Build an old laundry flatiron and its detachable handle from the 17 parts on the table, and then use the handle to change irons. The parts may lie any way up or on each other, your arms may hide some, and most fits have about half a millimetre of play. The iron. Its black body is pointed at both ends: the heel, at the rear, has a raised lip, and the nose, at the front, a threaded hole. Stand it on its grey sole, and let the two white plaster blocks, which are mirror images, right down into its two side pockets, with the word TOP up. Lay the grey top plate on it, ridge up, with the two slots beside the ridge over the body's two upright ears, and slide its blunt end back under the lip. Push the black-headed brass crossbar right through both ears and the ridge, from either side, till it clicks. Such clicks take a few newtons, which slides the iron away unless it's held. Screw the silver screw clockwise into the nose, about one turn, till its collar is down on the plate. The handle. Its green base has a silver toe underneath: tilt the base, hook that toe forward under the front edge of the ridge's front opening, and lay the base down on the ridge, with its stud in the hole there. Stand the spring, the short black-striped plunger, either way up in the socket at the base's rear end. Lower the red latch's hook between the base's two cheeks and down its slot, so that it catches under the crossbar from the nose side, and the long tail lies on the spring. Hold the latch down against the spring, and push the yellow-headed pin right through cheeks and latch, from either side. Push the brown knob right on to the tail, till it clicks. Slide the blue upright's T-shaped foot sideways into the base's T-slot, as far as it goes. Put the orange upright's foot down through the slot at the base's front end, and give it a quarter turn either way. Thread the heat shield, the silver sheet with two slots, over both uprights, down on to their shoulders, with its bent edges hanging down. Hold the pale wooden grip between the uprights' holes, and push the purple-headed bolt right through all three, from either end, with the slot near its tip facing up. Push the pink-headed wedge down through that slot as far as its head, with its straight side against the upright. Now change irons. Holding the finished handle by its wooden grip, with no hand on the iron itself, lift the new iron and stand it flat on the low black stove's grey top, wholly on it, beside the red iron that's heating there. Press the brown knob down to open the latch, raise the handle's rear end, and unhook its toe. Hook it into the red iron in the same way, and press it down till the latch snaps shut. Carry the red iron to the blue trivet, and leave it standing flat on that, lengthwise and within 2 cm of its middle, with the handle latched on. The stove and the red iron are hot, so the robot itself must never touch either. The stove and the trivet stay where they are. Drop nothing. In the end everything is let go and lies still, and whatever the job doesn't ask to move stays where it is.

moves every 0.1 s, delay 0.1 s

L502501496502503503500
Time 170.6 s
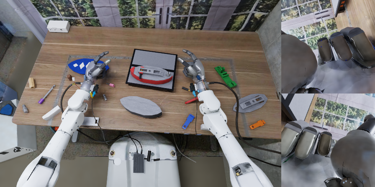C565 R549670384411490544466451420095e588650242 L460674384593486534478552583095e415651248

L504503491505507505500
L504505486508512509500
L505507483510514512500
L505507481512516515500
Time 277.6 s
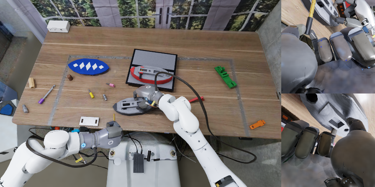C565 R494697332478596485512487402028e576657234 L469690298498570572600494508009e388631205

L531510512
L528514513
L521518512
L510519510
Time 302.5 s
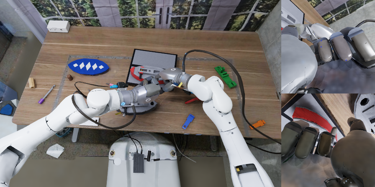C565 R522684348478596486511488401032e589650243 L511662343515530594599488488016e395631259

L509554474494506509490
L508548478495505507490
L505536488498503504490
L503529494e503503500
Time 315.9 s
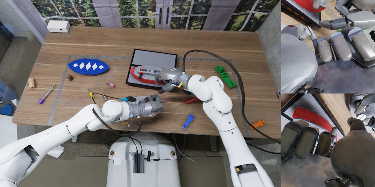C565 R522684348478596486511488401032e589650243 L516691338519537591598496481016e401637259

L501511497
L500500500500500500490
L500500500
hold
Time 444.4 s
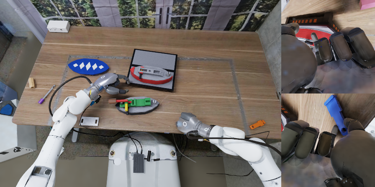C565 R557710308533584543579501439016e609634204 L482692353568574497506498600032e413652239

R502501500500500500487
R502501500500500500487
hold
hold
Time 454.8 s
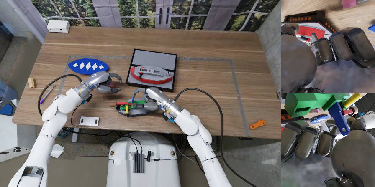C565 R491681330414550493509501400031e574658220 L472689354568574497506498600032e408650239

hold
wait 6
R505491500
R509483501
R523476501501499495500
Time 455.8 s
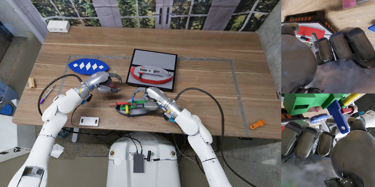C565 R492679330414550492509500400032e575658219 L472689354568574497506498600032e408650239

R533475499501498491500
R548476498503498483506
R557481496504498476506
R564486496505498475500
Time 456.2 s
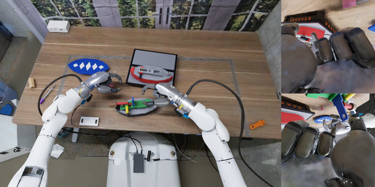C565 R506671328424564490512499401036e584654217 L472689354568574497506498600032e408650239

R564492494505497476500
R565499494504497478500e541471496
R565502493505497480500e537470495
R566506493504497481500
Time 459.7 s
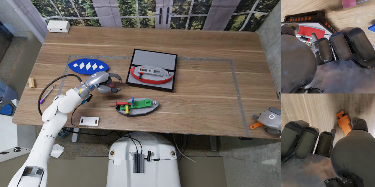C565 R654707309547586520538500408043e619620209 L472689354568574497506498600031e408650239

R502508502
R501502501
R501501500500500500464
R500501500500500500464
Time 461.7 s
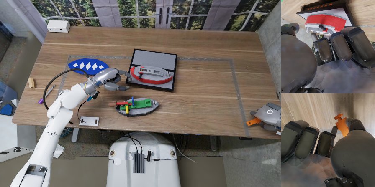C565 R642698311541590515531502405024e616623206 L487674349574566487518500598031e410651241

R443473518504506509490e489512488 L549454488500510492505
R444477513502507509490 L548454488500510492507
R441480511501507510490 L548454488500509492506
R440478514502506510490 L543462489500508493500
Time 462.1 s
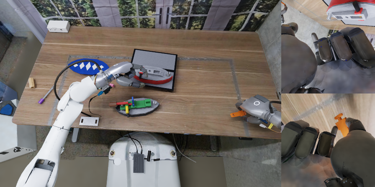C565 R619689317529595514519508402024e611630201 L506657344578557476530499595036e415652246

R439477515502506510490 L539471489500507494500
R439476515502507510490 L530490491500503497500
R438476515502507510490 L524502492
R437476514502506510490 L513505495
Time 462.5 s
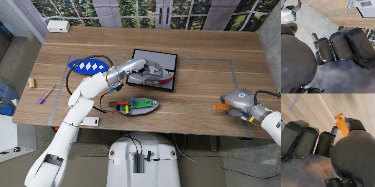C565 R596681322517598512506511401024e604637200 L519649340580553471536497593038e420653249

R436476514502506511490 L506502497
R436475515503506511490
R436475515503506511490
R435475514502506511490
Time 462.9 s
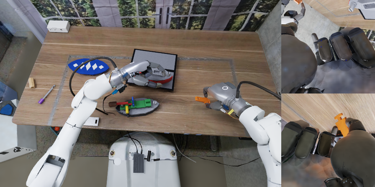C565 R572673327504599512493513401024e595645202 L521650339580552470536497593038e421653249

R435474514502506511490e476519519
R439475513503505510490e477517520
R443478511502505510490
R455483508501503508490
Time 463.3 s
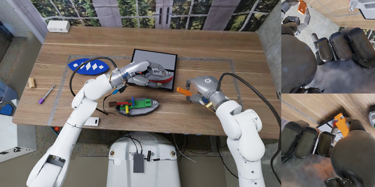C565 R550665333492599514481513403023e586653209 L522650339580552470536497593038e421653249

R465485506502502506490
R483491504501501503490
R492495501e501500503
R500497501
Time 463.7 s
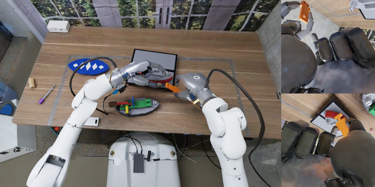C565 R539662335486598515478512403023e579656213 L522650339580552470536497593038e421653249

R501498501
R500498501
R500498501
R501498501
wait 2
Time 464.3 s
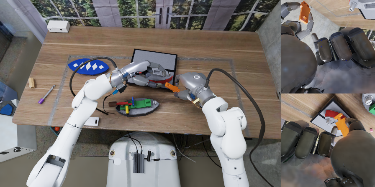C565 R539661335486598515478512403023e580656214 L522650339580552470536497593038e422653249

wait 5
L505504498499500500500
L510508496
L513511494499500499495
L513512495499500499495
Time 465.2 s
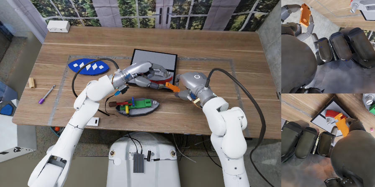C565 R539661335486598516478512403023e580656214 L524651338580552471536497593038e423654248

L511510495499500500492
L509507496499500500494
L505503498
L502501499
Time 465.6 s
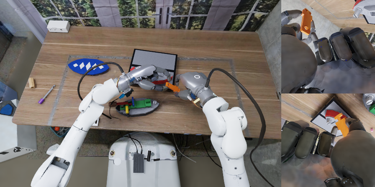C565 R539661335486598516478512403023e580656214 L528655337580551470536498593028e425655247

L500501500500500500472
L500501500500500500472
L499501500500500500484
L499501500500500500484
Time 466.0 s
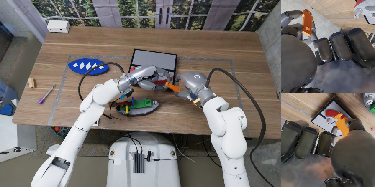C565 R539661335486598516478512403023e580656214 L528655336581551470536498593019e425655247

L499501500500500500484
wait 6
R500500500500500500524
R500500500500500500524
R500500500500500500518
hold
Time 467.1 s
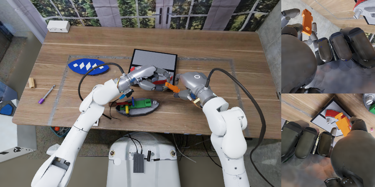C565 R539661335486598516478512403040e580656214 L528655336581551470536498593019e425655247

hold
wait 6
R500494499 L497501502503503502490
R501488498 L494502503506507503490
R503479497 L489504506511512506490
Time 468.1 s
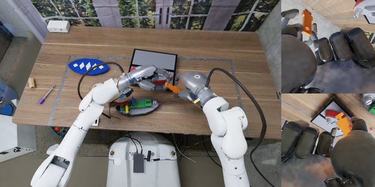C565 R539660334486598515478512403042e581656215 L528655336579553469539496592019e424653250

R504475497 L485507508515515509490
R504477498e514495510 L482507511516517511490
R503481499e516494509 L482508510516519513490
R502490499 L483507509516520515490
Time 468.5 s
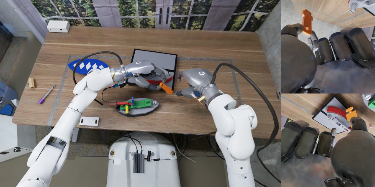C565 R540652333486598515478512403042e583655218 L522658338563569465560485578019e422645266

R500496501 L483507509515520515490
R500500500 L485506507515520516490
Re512494499 L486507506514520517490
Re515493499 L488506502513520517490
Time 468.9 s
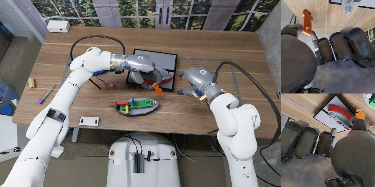C565 R541650333486598516478513403042e585654219 L514662339536587467583486554019e426629285

L488506500512520517490
R498501499 L490506493511521518490
L490507487509522519490
Re514492499 L489514480506521519490e510430522
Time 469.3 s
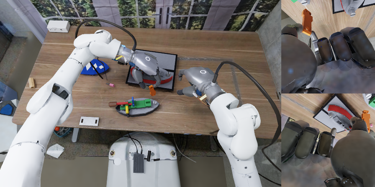C565 R541650333486598516478512403042e588653220 L511663337508597476596499528019e435610297

Re516491500 L486521478505520520490e524431518
L482529485503515517490e531446512
L480532494503509513490e532466506
L478524502502504510490e519483502
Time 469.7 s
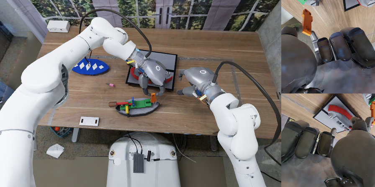C565 R541650333486598516478512403042e591651220 L513668330491598481599511509019e441592303

Re508495499 L485511503501501506490
Re507495499 L495502502
hold
L499501501
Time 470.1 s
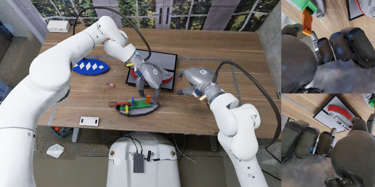C565 R541650333486598516478512403042e593650220 L508672330485597482598517507019e445588303

L499501501e497503500
Le496503500
Le496503500
Le495503500
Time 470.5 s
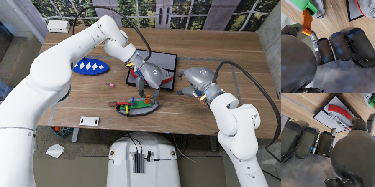C565 R541650333486598516478512403042e593650220 L508673331484597482598518507019e446588303

Le495504500
Le495504500
Le495504500
L500501501502501499490
L501501503503502497490
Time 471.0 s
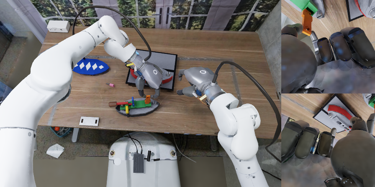C565 R541650333486598516478512403042e593650220 L508673331484597483598518507019e446588303

L502501502502501497490
L503502500
L500504499
L500505500e504495500
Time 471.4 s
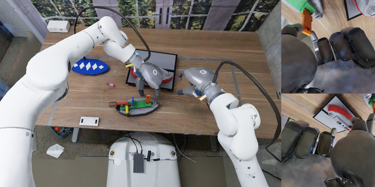C565 R541650333486598516478512403042e593650220 L508673331486598485599515506019e444587304

L500506500e506495500
L496508501
L496510501
L500500500500500500490
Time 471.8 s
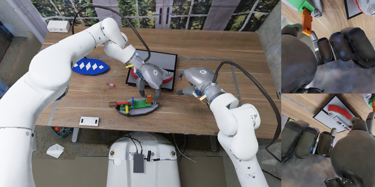C565 R541650333486598516478512403042e593650220 L509674331488598485599513506019e446586304

L500500500
hold
hold
hold
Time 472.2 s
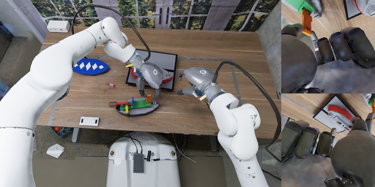C565 R541650333486598516478512403042e593650220 L509673332488598485599514506019e446586304

L500499499
L499497499501501501490
L498495500
L497495501
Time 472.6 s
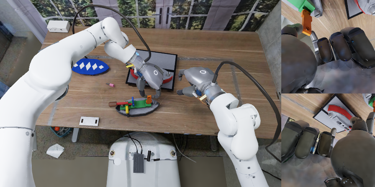C565 R541650333486598516478512403042e593650220 L509673331487598485599514505019e446585304

L497497501
L498499501e500493500
L499500502e501494500
L497501502
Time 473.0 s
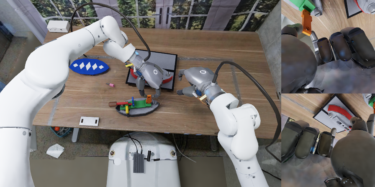C565 R541650333486598516478512403042e593650220 L509672331487598485599514506019e445584304

L498500501
hold
hold
hold
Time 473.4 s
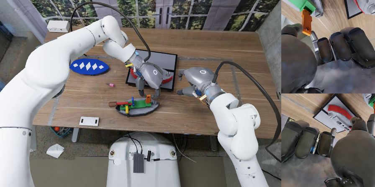C565 R541650333486598516478512403042e593650220 L508672331486598485599515505019e445583304

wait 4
L500502500501500500490
L499503500
L498504499501500500490
L499504500
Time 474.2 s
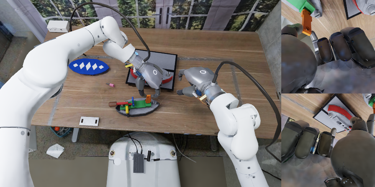C565 R541650333486598516478512403042e593650220 L508672331487598487599514506019e444582304

L499504499
L499504499e501495500
L500505499e503495500
L498505500
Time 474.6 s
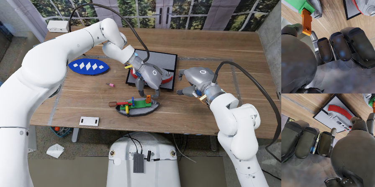C565 R541650333486598516478512403042e593650220 L509673331488598487599513506019e443582304

L498506500
L499508500
L500509499
L500510499e504501500
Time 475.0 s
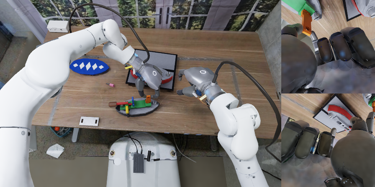C565 R541650333486598516478512403042e593650220 L508675332487598487599513506019e445582304

L500507499e503498500
L499504499e500497500
L499502499e497496500
L499502499
